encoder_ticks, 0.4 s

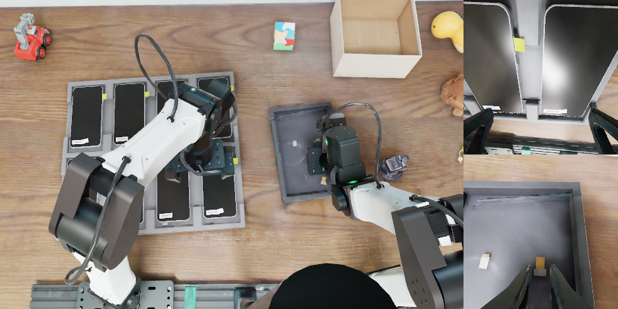R joints 14 91 25 20 5 6, 342 -184 26, 69 7 -72, 11 -99 1, 19. L joints -30 109 78 -71 5 -34, 251 95 74, -21 3 -98, 9 -99 -5, 92. Camera 18 15 885, 33 1 -94, 0 -100 -2
2209,3088,2334,2279,2107,2112,19,1706,3284,2931,1240,2101,1663,92

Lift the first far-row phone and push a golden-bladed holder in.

2209,3089,2334,2279,2107,2111,20,1815,3262,2951,1232,2079,1787,92
